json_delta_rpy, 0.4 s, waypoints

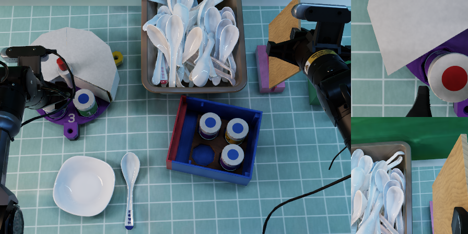R 472 -183 282, 78 7 -62, 0 -99 -12, 5. L 422 308 109, 26 1 -97, 3 -100 0, 59. Camera 53 40 1034, 33 0 -94, -1 -100 0

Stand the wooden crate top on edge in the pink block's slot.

{"right": {"position": {"x": 51.9, "y": -3.9, "z": -70.6}, "rotation": {"roll": -6.8, "pitch": 10.5, "yaw": 2.2}, "grip": 0.00}, "left": {"position": {"x": 6.4, "y": 1.1, "z": 14.2}, "rotation": {"roll": 0.1, "pitch": -2.3, "yaw": -0.4}, "grip": 0.60}}
